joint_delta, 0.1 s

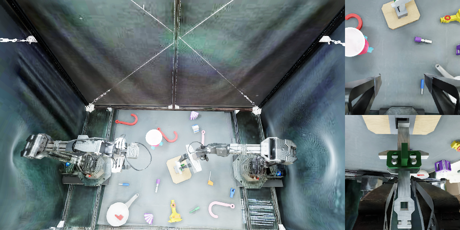R joints -12 -4 36 50 28 108, 3 -36 139, -24 63 -74, -93 -38 -2, 18. L joints -4 -34 19 3 80 -5, -4 212 299, 1 -39 -92, -100 -1 -1, 61. Camera -219 16 1240, 44 -1 -90, 1 -100 1

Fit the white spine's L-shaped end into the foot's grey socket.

R488490515538498461482
